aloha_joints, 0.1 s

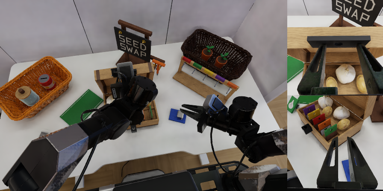R joints 12 91 -5 -63 36 -13, 262 -179 183, 62 72 -31, 76 -65 0, 16. L joints -52 122 -84 -4 48 -27, 397 2 236, 93 -1 -37, 0 -100 0, 47. Camera 45 7 757, 46 -9 -89, -18 -98 0
[-0.909, 2.134, -1.468, -0.067, 0.830, -0.475, 0.48, 0.209, 1.580, -0.084, -1.093, 0.633, -0.230, 0.16]

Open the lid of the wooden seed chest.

[-0.868, 2.171, -1.540, -0.047, 0.805, -0.446, 0.46, 0.209, 1.580, -0.084, -1.093, 0.633, -0.230, 0.15]
